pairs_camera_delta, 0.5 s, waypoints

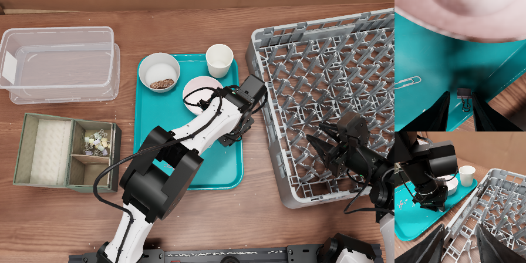R 267 3 733, -62 -52 59, 74 -64 21, 39. L 96 5 923, 10 24 97, 75 -66 8, 28. Camera 906, -1 -30 -95

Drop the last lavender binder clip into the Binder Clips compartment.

R: position x=+0 y=+0 z=-1 rotation rx=+0.0 ry=-0.2 rz=-0.2 grip=+1 | L: position x=+4 y=-3 z=+3 rotation rx=+0.5 ry=+0.4 rz=+0.2 grip=-1
